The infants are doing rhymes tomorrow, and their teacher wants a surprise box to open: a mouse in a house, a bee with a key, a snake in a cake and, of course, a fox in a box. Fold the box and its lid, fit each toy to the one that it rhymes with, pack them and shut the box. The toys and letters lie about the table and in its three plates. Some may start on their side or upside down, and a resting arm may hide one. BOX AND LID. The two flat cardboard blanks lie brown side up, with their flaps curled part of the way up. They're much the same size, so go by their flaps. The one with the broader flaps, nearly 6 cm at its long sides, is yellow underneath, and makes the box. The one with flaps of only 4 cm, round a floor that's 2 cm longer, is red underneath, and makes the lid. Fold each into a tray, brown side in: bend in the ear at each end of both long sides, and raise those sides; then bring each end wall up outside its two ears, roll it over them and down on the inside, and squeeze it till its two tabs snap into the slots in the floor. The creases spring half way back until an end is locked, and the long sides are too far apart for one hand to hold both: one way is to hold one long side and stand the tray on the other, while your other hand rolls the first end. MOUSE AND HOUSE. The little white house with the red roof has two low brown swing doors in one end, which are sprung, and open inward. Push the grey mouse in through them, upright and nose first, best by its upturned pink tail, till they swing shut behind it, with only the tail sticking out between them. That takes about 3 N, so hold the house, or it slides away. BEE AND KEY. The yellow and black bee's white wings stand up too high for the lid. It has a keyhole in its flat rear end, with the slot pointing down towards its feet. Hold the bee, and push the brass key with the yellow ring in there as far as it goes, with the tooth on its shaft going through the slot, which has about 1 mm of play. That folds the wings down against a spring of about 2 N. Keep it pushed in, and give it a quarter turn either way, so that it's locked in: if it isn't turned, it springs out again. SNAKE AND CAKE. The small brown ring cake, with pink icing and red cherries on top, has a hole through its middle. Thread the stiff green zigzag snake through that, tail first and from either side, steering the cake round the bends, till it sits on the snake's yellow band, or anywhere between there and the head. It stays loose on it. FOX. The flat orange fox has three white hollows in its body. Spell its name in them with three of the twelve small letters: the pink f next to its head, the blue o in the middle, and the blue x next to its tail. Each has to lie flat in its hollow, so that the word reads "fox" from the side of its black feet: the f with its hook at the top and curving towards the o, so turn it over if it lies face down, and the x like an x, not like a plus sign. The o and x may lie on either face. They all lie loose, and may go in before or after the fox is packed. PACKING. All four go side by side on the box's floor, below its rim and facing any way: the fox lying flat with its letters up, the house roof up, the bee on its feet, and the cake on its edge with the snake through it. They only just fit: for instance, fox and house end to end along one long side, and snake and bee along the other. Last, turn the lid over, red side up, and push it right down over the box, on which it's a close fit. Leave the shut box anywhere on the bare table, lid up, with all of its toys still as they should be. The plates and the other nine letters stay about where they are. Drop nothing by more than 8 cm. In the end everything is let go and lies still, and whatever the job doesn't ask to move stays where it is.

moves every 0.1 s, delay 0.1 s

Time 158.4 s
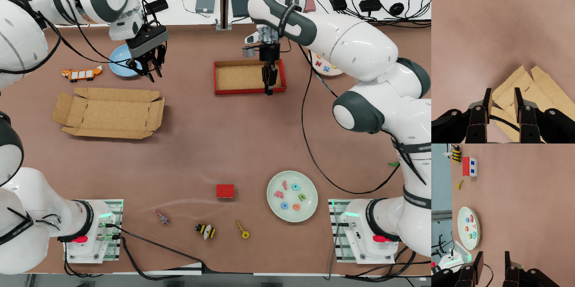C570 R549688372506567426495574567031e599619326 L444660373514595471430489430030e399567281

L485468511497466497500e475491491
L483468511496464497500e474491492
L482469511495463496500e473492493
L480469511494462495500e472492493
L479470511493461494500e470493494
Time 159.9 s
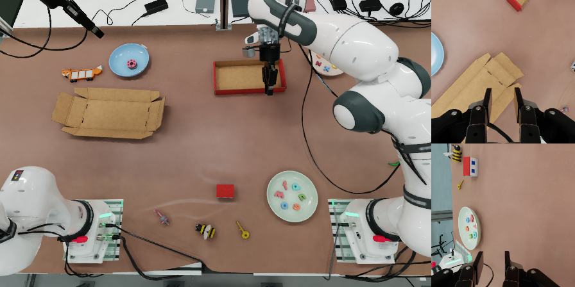C570 R549688372506567426495574567031e599619326 L405631394541591494564467431030e377562278

L462501509478456487500e464504507
L464507509477455487500e464505509
L465514509476457487500e463506511
L465518508475457487500e464508512
L465521508474458486500e464509514
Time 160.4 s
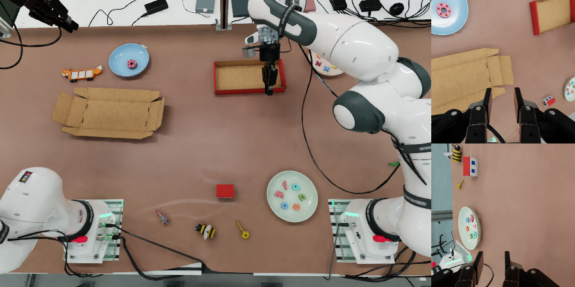C570 R549688372506567426495574567031e599619326 L385630397549587500586451485030e368562279

L466525508473458486500e465510516
L467529507472459487500e466511517
L467533506471460487500e467513518
L468536505471460487500e468514519
L468539505470461488500e470514520
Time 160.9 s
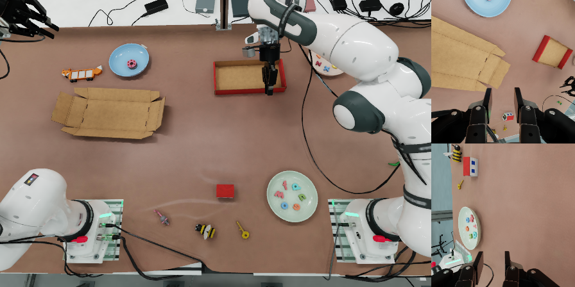C570 R549688372506567426495574567031e599619326 L367635399555583503573450547030e360565282

L469542503470461488500e471515520
L470544502470462489500e473516521
L471547501469462489500e475516521
L472548499469463490500e477516521
L473549498469463491500e478517522
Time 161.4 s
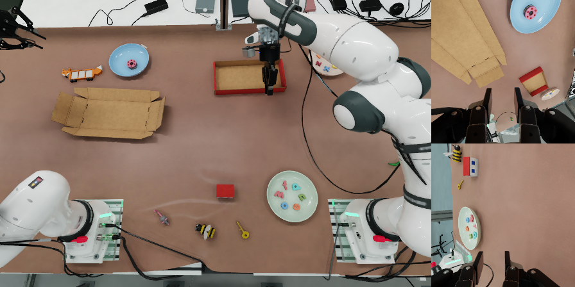C570 R549688372506567426495574567031e599619326 L349646398559581505534470589030e353568286

L474550497469464491500e480517522
L475550495470465492500e481517522
L476551493470466493500e483517522
L477551492471467493500e484517522
L478550491471467494500e485517522
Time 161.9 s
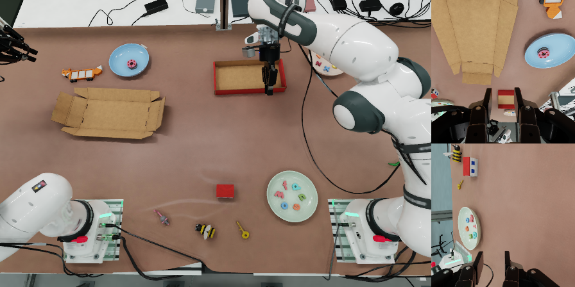C570 R549688372506567426495574567031e599619326 L334658395560580504489503599030e349571291

L479549491472468494500e486518522
L481549490472469495500e488518522
L482548489473470495500e489518522
L483547488474471496500e490517521
L484546488475472496500e491517521
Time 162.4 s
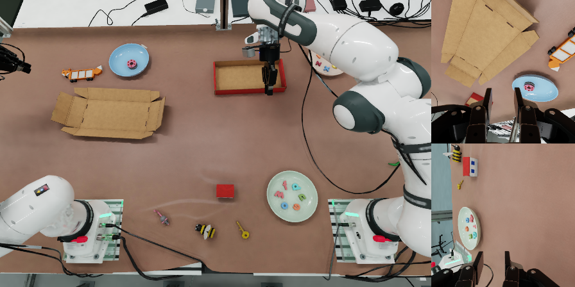C570 R549688372506567426495574567031e599619326 L321668390559581503452532581030e347574295

L485544488476473497500e491517520
L486542488477475497500e492517520
L487541488478476497500e493516520
L488540488479477497500e494516519
L490539488481478498500e495515518
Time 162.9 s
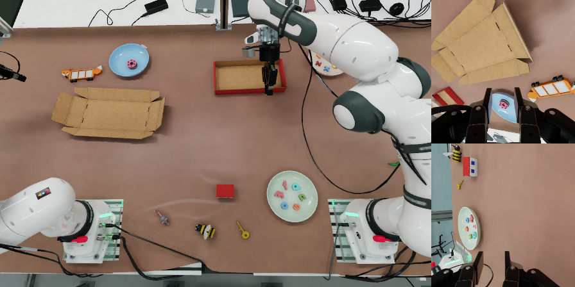C570 R549688372506567426495574567031e599619326 L311675384557582501429549551030e345577298

L491538489482480498500e495515518
L493536489483481498500e496514517
L494534490484483498500e496514516
L496533491486484498500e496513516
L498532492487486498500e496513515
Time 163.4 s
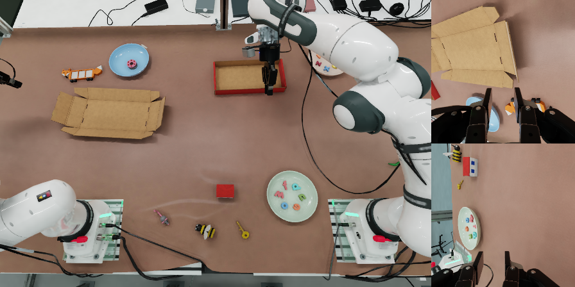C570 R549688372506567426495574567031e599619326 L305679380555584499420553527030e345579301

L500531492489488498500e497512514
L501530493490490497500e497512514
L503530495491491497500e496512513
L505529496493493497500e496512512
L507528497494495497500e496511512
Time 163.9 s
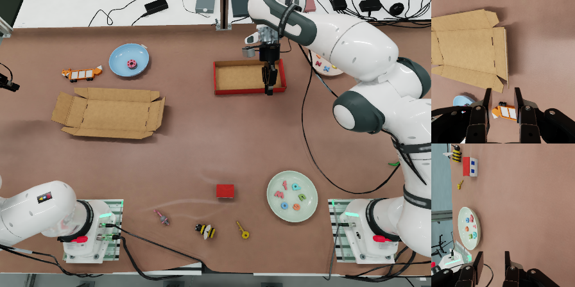C570 R549688372506567426495574567031e599619326 L301681378554584498416553511030e345580302

L507527498495496497500
L508527498496497497500
L508527498496497496500
L507525498496498497500
L505518498497498498500
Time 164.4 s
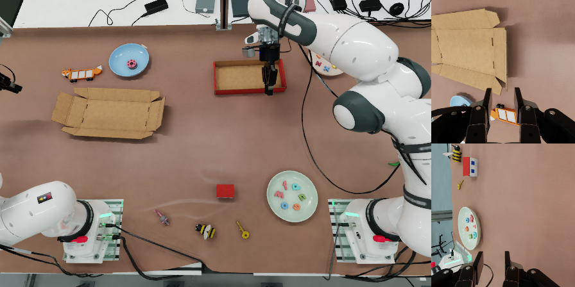C570 R549688372506567426495574567031e599619326 L302685378555584497417555507030e345581303

L502509499
hold
L498495501
L498494501
L500495500
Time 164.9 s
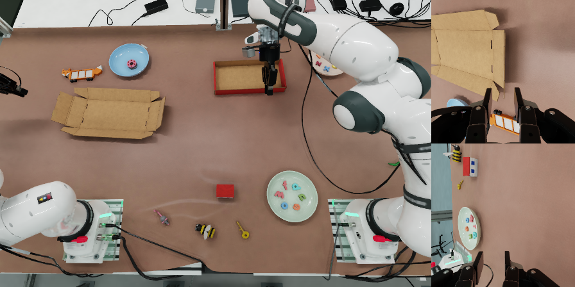C570 R549688372506567426495574567031e599619326 L303689377556582495418557505030e344583306

L501496500
L502497499
L502498499
L502499498
L502500498
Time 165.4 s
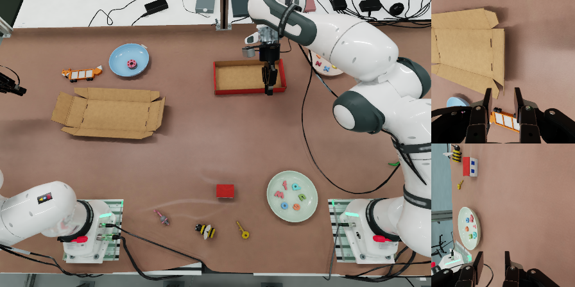C570 R549688372506567426495574567031e599619326 L303688378556583496417556505030e344583305

L502501498
L502501498
L502501498
L501500499
hold
L509512499500501500510
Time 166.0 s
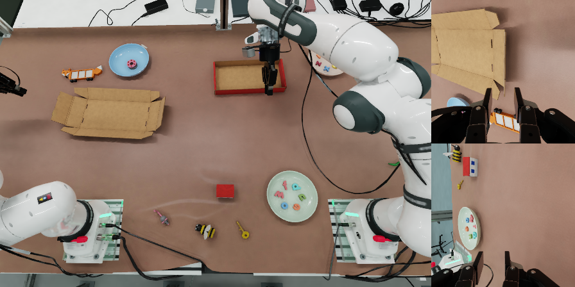C570 R549688372506567426495574567031e599619326 L303688377556583496417556505030e345582305

L517525498500501500510
L520529498500501500509
L524534497
L525535498
L521530498
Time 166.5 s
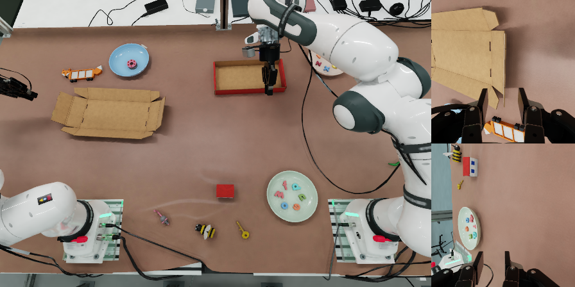C570 R549688372506567426495574567031e599619326 L309697377555583495417555504040e346582306

L520529498
L518526499503501499500
L516524499503502499500
L513521500503502499500
L508515500503502499500
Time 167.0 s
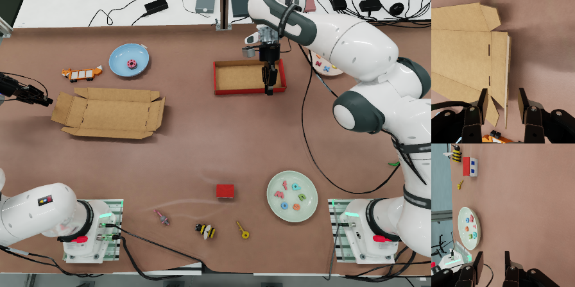C570 R549688372506567426495574567031e599619326 L317707375555583495417555503040e348582307

L506513501503502499500
L504512502503503499500
L504512503503503498500
L503510503503503498500
L503511503503502499500
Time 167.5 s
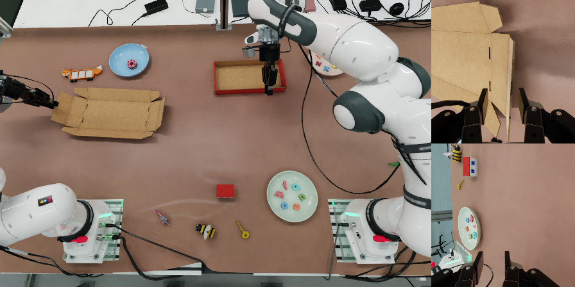C570 R549688372506567426495574567031e599619326 L320711375556583495417556503040e349582308

L502513503503502499500
L503514503503502499500
L503513504503503499500
L501511504502503499500
L499509504502503499500
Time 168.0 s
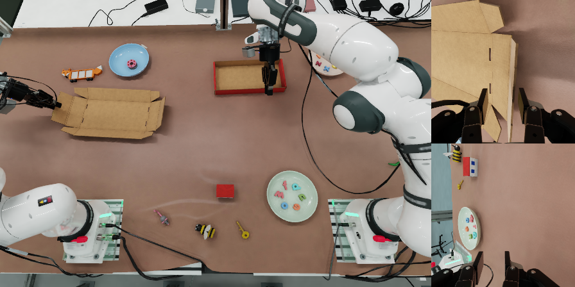C570 R549688372506567426495574567031e599619326 L322713374556583496417556503040e349582308

L498508505502503499500
L497508504502502499500
L497508504502502499500
L497508504502502499500
L497508504502502499500
L496506504
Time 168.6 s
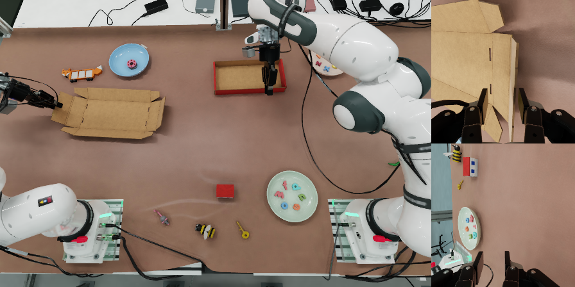C570 R549688372506567426495574567031e599619326 L323714375556583496417556504040e349583308

L496504504
L496501503
L497499502
L498498500
L499497499
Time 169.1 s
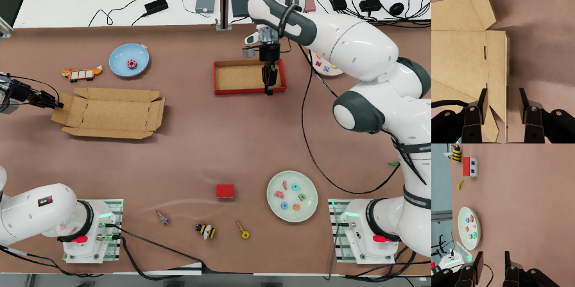C570 R549688372506567426495574567031e599619326 L322716376556583496417556506040e349584310

L501498498
L502498498
L502498498
L502498498
L501498499
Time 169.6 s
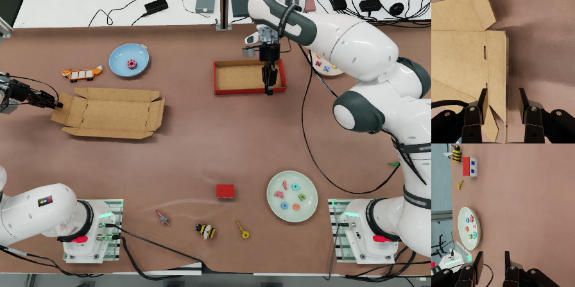C570 R549688372506567426495574567031e599619326 L321716376556583496417556506040e348584310

hold
hold
hold
L500499500500500500460
L500499500500500500460
L500499500500500500462
